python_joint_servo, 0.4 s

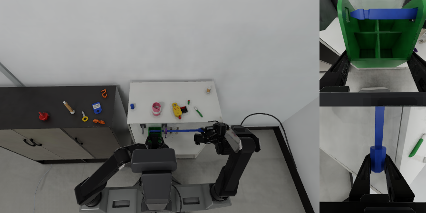R joints -1 109 -12 -55 17 -90, 328 -286 -16, 68 29 -67, 71 -2 71, 22. L joints -65 138 -52 -37 52 -42, 301 1 -56, 86 -2 -51, -3 -100 -1, 80. Camera -81 -7 958, 52 -3 -86, -4 -100 1
right.servo_j([-0.021, 1.910, -0.216, -0.964, 0.296, -1.573])
right.gripper.move(0.022)
left.servo_j([-1.130, 2.408, -0.913, -0.644, 0.912, -0.733])
left.gripper.move(0.080)

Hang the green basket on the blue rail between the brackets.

right.servo_j([0.038, 1.919, -0.215, -0.981, 0.255, -1.532])
right.gripper.move(0.000)
left.gripper.move(0.039)
